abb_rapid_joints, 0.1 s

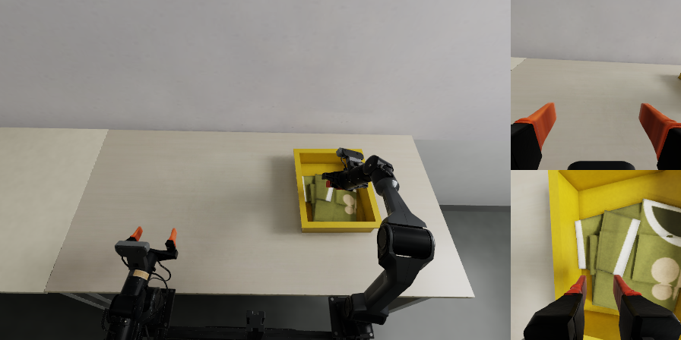R joints -15 103 -74 25 54 -14, 399 -264 143, 30 31 -90, 3 -95 -32, 33. L joints -3 -1 1 -1 19 -5, 178 298 173, 97 -3 -23, -2 -100 7, 100. Camera -138 0 996, 56 1 -83, 5 -100 2
T_ROB_R: MoveAbsJ [-15.0,103.4,-74.1,24.7,54.4,-14.1], vmax, fine, tool0;
T_ROB_R: g_MoveTo 33.3;
T_ROB_L: MoveAbsJ [-2.8,-0.8,1.1,-0.6,19.0,-4.7], vmax, fine, tool0;
T_ROB_L: g_MoveTo 99.8;

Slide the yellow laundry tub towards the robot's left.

T_ROB_R: MoveAbsJ [-14.7,109.6,-74.3,31.3,50.6,-19.7], vmax, fine, tool0;
T_ROB_R: g_MoveTo 23.7;
